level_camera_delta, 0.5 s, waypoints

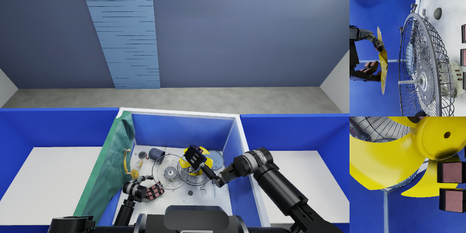R 164 1231 625, -46 88 15, 22 -5 97, 46, tips -35 90 156, -6 161 185, -36 155 138, -34 173 111. L -160 1309 495, 5 38 92, -74 -61 29, 76, tips -27 -97 158, -8 -177 184, -15 -199 160, -16 -216 129. Camera 1421, 0 75 66, 100 1 0

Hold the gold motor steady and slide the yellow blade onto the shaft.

R499500500500500500499t502500500i501501501m500500500r500500500 L510502504500495500499i500500500
